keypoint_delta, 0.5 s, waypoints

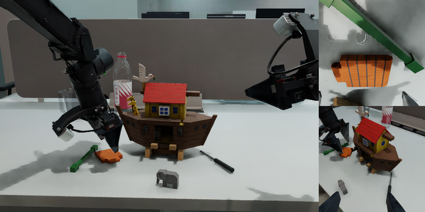R 170 99 461, -59 32 74, 78 1 63, 49. L -126 261 643, 23 96 15, -52 -1 86, 84. Camera 306, 0 26 96, 100 0 0

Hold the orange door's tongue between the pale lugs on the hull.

R500501500495500495501500502 L499501498494503500499501493
